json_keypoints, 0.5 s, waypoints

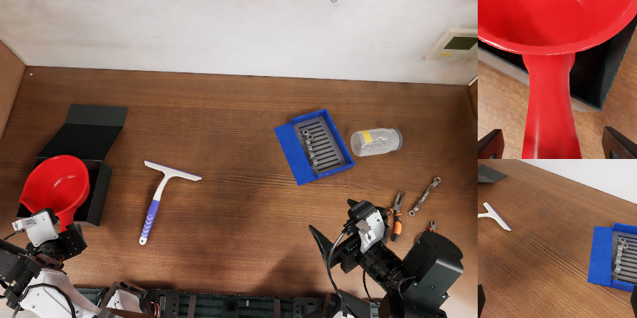R 190 -187 299, 74 50 -45, 57 -82 1, 95. L 157 442 114, 57 24 -79, 46 -89 6, 64. Camera 59 0 901, 38 1 -92, 5 -100 1
{"right": {"points": [102.0, -247.5, 353.9, 157.6, -139.8, 299.1, 222.8, -234.2, 299.9]}, "left": {"points": [88.9, 412.8, 208.7, 176.0, 404.7, 116.5, 137.6, 479.2, 111.9]}}

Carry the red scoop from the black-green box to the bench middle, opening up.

{"right": {"points": [102.0, -247.5, 353.9, 157.5, -139.7, 299.1, 222.8, -234.2, 299.8]}, "left": {"points": [96.1, 416.5, 196.2, 180.8, 409.6, 102.3, 142.5, 480.4, 97.3]}}
